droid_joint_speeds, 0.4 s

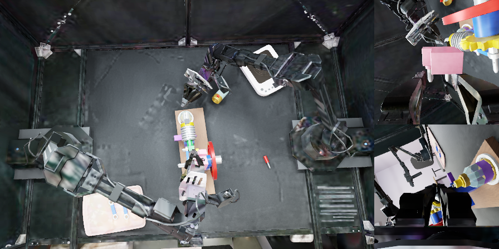R joints -41 41 -6 -104 -89 -12, 141 22 117, -81 54 -22, -4 -42 -91, 0. L joints -29 32 -28 57 107 -5, -66 5 253, 87 -10 -48, -46 21 -86, 31. Camera -158 24 1053, 23 -1 -97, -4 -100 0

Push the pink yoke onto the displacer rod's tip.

[0.00, 0.00, 0.00, 0.00, 0.00, 0.01, 1.00, -0.23, 0.36, -0.18, 0.30, 0.22, -0.37, 1.00]
